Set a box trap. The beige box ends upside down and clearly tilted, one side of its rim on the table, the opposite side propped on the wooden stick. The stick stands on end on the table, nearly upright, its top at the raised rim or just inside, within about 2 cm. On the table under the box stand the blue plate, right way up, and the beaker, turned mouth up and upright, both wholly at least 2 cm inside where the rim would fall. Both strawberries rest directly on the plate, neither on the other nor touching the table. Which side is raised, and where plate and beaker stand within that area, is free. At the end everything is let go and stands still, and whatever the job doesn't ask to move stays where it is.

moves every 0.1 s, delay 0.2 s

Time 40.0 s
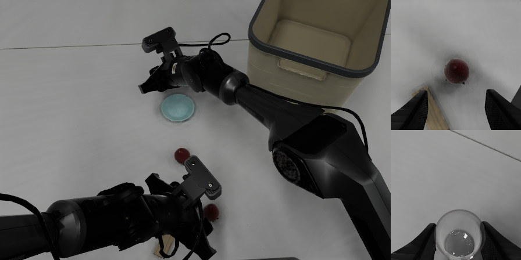C559 R481658384459571557582502557038 L502652296539588529559500419055

R489495505506499503500
R489495505505499503500
R490498503504499503500
R490500503504499503500
R491502502504499503500
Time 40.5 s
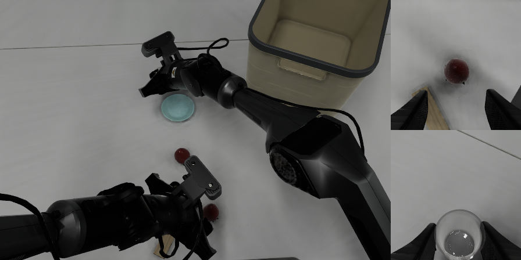C559 R480660384459570558582500558038 L502652296539588529559500419055

R491501502503499503528
R492501501503500503528
R492500501502500503517
R492497501503500503500
R491496501503499503500
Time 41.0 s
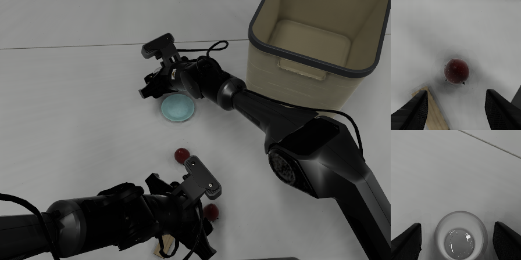C559 R480661385458570558581500558064 L502652296539588529559500419055

R491496501503499503500
R492496501503499502500
R495497501
R497498501
R499498501
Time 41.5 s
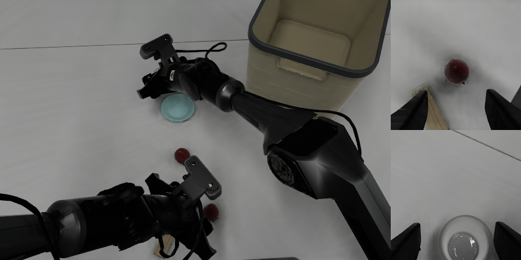C559 R478661385457568559581500559065 L502652296539588529559500419055

R500498501
hold
hold
R507486495
R513474489499501501500
R518464485
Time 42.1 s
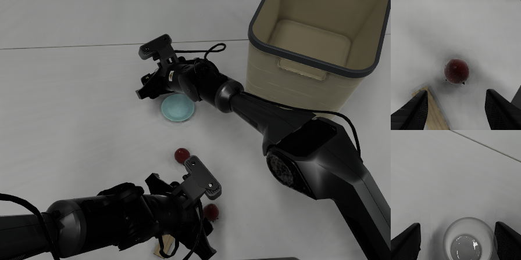C559 R478661385456567560581500559065 L502652296539588529559500419055

R513469490
R514472487499503505500
R519475482497506507500
R518481484496506506500
R518482483495509510492 L507512505499501499500
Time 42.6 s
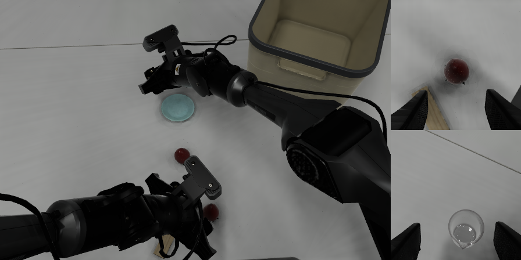C559 R482649379455567560581503558065 L502652296539588529559500419055

R519484480493512514492 L515524509
R516489484494510512495 L514521509
R516488483494512514494 L514518511
R518487479494514516494 L514517512
R521484474493516519491 L513515511
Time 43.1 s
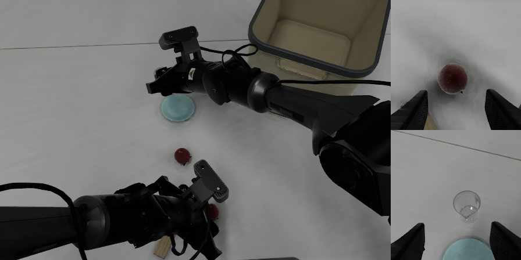C559 R487643371453565560586518548057 L505659297538589526557500418055

R521483472493517520494 L510512509
R521482471494517520491 L507507507
R520483470495518520494 L505504506
R521484473496518519494 L503501504501499498474
R523486477496518518500 L502499504501499498474
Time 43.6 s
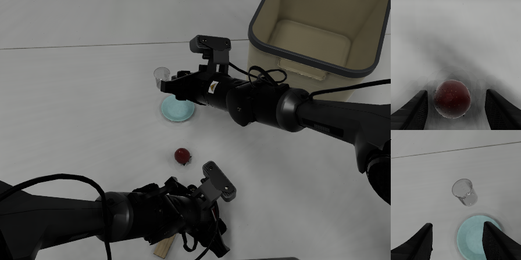C559 R496636360452558566587543525043 L509666300539588526558499418055

R527488484497518517500 L502498504501499499485
R530490488497519518500 L501498503
R532491491498519518500 L501498503
R533492492499519517500 L500499502
R530493493499518515500 L501484502500500499506
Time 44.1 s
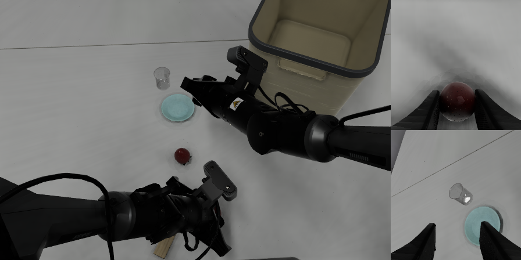C559 R505631353457550575577564502039 L509666300539588527558499418034

R528494494500516514500 L501469501
R525495494500514512500 L500457501
R525495493500514512500 L498452502
R526495493500515512500 L496453503500498500500
R524496493500513511500 L496460503
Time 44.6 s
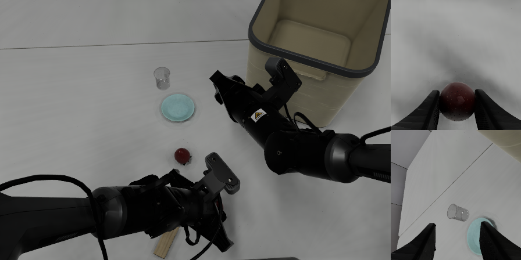C559 R516627351466541585561578486039 L510657301540587527557499418034

R527495493501515512500 L491469514499495502500
R531494492502517513500 L486475526499492502500
R531494492503517513500 L482486535499489502500
R530495492503516512500 L480495539499489502500
R527496492503514511500 L481502538499489502500
